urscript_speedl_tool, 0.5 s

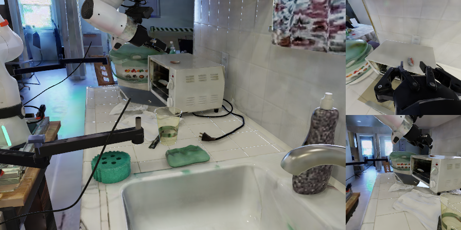R -38 168 1163, 69 46 56, 62 1 -78, 60. Camera 429, 0 36 93, 100 0 0

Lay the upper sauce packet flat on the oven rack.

speedl(in_tool([0.001, 0.001, 0.001, 0.00, 0.00, 0.00]), a=5)
rq_move(81)
